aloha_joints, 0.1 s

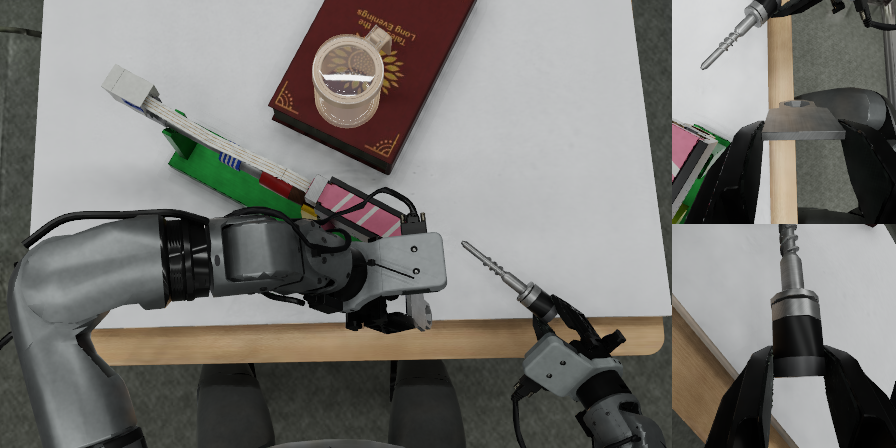R joints 34 -48 7 3 -4 -25 4, 175 -257 75, 79 28 -54, 58 -60 55, 26. L joints -97 34 -88 -12 -95 42 -11, 184 -85 202, -19 -60 -77, -98 3 21, 42. Camera 125 -11 952, 18 -1 -98, -4 -100 0
[-1.697, 0.598, -1.535, -0.218, -1.662, 0.730, -0.192, 0.51, 0.597, -0.843, 0.128, 0.058, -0.071, -0.430, 0.076, 0.32]

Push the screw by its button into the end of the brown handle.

[-1.790, 0.444, -1.526, -0.053, -1.525, 0.818, -0.352, 0.00, 0.631, -0.789, 0.104, 0.101, -0.311, -0.538, -0.141, 0.00]
